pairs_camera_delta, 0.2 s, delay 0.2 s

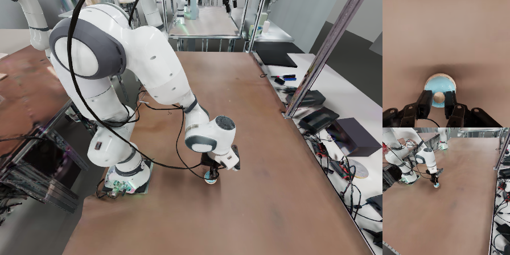R 102 233 786, -3 69 72, -9 71 -69, 20. Camera 776, 0 -69 -72

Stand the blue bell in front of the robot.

position x=-1 y=-2 z=+4 rotation rx=+0.5 ry=+1.4 rz=-0.6 grip=-20
